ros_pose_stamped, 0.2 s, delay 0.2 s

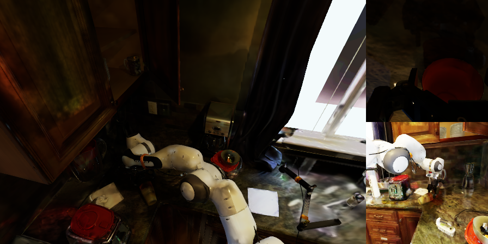R 641 224 36, -33 1 -94, -1 -100 0, 88. Camera -63 316 1062, 70 -35 -62, -45 -89 0
pose: {position: {x: 0.6413, y: 0.2236, z: 0.0359}, orientation: {x: -0.986, y: 0.004, z: 0.169, w: 0.002}}
gripper: {position: 0.0876}

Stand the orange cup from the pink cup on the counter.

pose: {position: {x: 0.6416, y: 0.2238, z: 0.0351}, orientation: {x: -0.986, y: 0.004, z: 0.166, w: 0.004}}
gripper: {position: 0.0476}
